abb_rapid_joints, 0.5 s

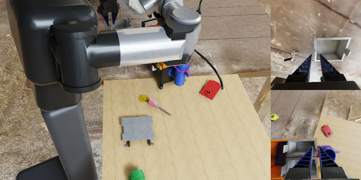R joints -91 -32 73 -91 -56 83 -3, 486 -16 213, 53 -4 -85, -7 -100 0, 21. L joints -55 76 -71 -54 106 64 11, 370 503 70, 0 -1 -100, 100 0 0, 30. Camera -108 -718 895, 32 61 -73, 89 -46 0
T_ROB_R: MoveAbsJ [-91.5,-32.4,72.6,-91.4,-56.1,83.4,-3.3], vmax, fine, tool0;
T_ROB_R: g_MoveTo 21.1;
T_ROB_L: MoveAbsJ [-55.0,75.7,-70.9,-54.2,106.2,64.1,11.3], vmax, fine, tool0;
T_ROB_L: g_MoveTo 30.2;

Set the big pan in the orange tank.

T_ROB_R: g_MoveTo 21.5;
T_ROB_L: MoveAbsJ [-54.5,74.3,-71.0,-52.4,106.2,63.6,12.2], vmax, fine, tool0;
T_ROB_L: g_MoveTo 29.0;
